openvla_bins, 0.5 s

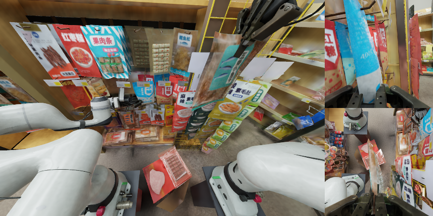R 206 -155 249, -20 72 67, -10 -69 72, 4. L -134 -65 707, 97 -12 20, 22 75 -62, 15. Camera 1217, 3 -72 -70

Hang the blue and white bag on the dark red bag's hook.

128 128 128 128 128 128 0 128 124 132 128 125 123 0
